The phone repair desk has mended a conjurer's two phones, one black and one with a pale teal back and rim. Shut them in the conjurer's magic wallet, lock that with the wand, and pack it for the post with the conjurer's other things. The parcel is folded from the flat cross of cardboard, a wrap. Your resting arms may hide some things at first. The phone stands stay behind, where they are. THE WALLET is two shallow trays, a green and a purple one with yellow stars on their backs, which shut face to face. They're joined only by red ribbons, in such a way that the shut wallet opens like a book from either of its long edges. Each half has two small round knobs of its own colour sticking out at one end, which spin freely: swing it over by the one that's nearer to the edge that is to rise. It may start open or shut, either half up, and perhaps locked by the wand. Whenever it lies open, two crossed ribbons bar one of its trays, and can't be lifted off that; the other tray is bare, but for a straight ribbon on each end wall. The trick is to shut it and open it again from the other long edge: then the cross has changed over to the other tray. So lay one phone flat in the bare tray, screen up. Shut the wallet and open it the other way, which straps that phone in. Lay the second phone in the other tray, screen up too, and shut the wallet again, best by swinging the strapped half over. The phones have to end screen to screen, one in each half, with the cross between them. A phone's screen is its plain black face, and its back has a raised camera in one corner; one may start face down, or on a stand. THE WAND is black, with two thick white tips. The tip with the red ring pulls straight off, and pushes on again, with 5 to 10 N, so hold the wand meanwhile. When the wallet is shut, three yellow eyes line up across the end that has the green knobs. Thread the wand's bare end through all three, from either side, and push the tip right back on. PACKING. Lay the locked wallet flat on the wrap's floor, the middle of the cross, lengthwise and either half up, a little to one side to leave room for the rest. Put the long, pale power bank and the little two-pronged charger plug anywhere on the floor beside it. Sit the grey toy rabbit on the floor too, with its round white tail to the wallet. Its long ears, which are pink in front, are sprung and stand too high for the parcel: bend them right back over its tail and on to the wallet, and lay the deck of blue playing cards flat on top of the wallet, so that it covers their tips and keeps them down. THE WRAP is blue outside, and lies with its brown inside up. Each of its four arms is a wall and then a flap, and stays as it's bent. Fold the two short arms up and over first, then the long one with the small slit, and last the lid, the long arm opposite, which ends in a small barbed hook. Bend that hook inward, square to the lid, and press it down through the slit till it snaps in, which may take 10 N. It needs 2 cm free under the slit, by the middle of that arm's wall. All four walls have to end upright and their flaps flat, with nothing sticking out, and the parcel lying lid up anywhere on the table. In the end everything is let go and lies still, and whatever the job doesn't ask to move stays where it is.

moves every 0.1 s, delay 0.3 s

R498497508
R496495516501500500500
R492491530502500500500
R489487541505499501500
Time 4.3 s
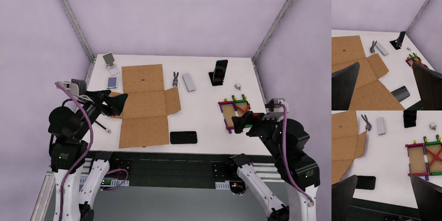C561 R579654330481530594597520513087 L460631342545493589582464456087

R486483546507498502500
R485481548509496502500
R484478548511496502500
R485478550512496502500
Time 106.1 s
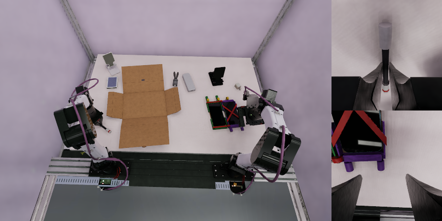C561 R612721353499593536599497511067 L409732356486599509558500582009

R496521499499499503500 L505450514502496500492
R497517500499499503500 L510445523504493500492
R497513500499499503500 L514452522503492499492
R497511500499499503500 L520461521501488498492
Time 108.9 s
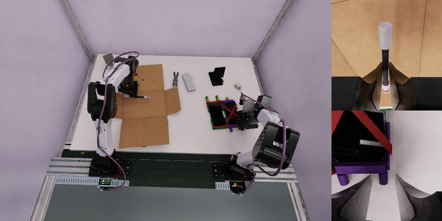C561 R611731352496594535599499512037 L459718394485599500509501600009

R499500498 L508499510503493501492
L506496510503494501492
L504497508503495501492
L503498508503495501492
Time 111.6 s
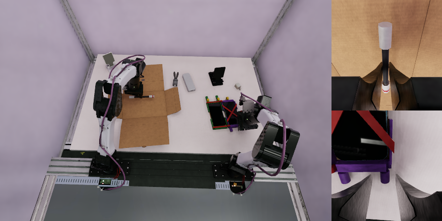C561 R611731351496594533599500512037 L465723397483599500496499600009

L500502499
L500506500
L500511500
L500515500
L500518500
L500516498
L499517498
L499516498
L499517498
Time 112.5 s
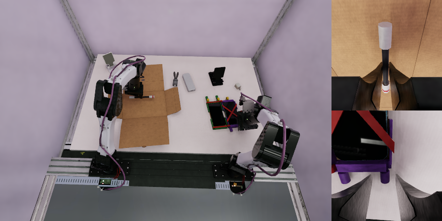C561 R611731351496594533599500512037 L465725397483599500496500600009

L500516497
L500515497
L500514498
L499513497
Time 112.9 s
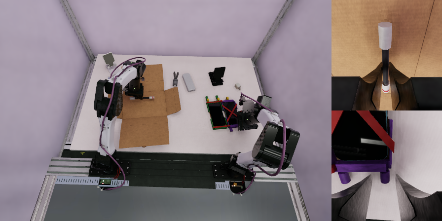C561 R611731351496594533599500512037 L465728397483599500496500600009

L499511497
L499510496
L499509497
L499509497
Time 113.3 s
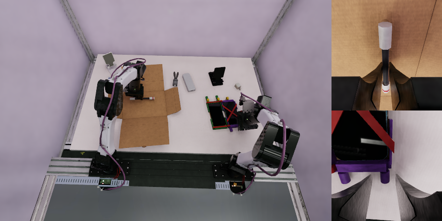C561 R611731351496594533599500512037 L465729398483599500496499600009

L499509496
L499509496
L499508496
L499508496
L499508496
L499508496
L499508496
L499508496
L499507497
L499504499
hold
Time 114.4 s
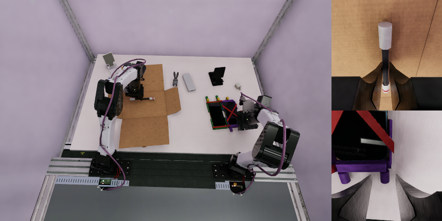C561 R611731352496594534599500512037 L465730397483599500496500600009

hold
R500500500500500500463 L500501500501500500521
R500500500500500500463 L501501500501501500522
R500500500500500500477 L500501500501500500519
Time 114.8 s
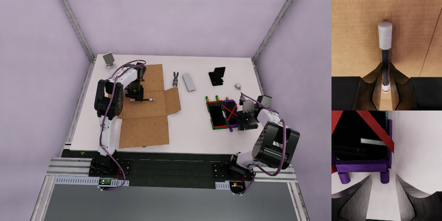C561 R611731352496594534599500512037 L464731397483599499496500600009

R499500500500500500487
R499500500500500500487 L500500503
R499500500500500500487 L500500503
L500500503
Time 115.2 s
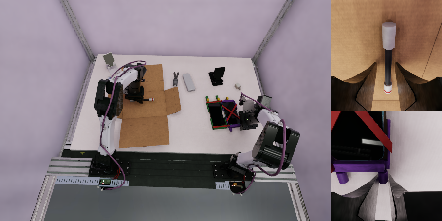C561 R611731352496594534599500512014 L464731396483598498496502600029

R501497500 L500497503
R501493500 L500494503
R501484500 L500486503
R500476500 L500478503
R498469500 L499467503502501500500
R497465499 L498457503501502499500
R492462498 L499455499500507497500
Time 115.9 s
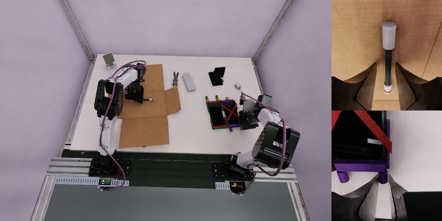C561 R611730352496594533599500512014 L464731396483598498496502600029

R487462496 L499458493497513495500
R479461495 L498466486495519492507
R474461494 L499470485494524490507
R468466492 L500472486494526487508
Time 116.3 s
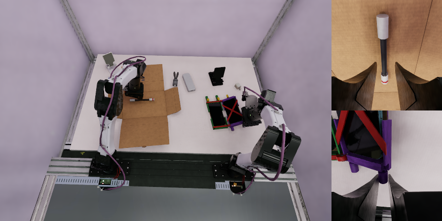C561 R611722352495594534599501513014 L465726397483599499497500600029

R464472491 L502472486495528486500
R462483490500504499490 L503471487496529485506
R461490491500505499490 L502472488497530484500
R462502491500505499490 L502471488499530484507
